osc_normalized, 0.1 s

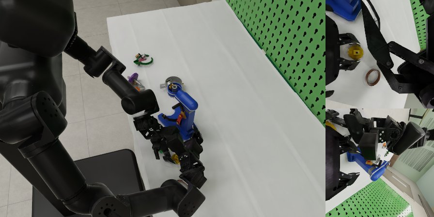R 471 -130 162, 21 94 -28, 83 -3 55, 60. L 423 -159 22, 50 -47 -73, -68 -73 0, 47. Camera 242 -662 1050, 14 60 -79, 97 -23 0

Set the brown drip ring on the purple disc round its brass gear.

[0.000, 0.000, 0.000, 0.000, 0.000, 0.000, -0.14, 0.002, 0.001, -0.005, 0.000, 0.000, 0.000, 0.32]
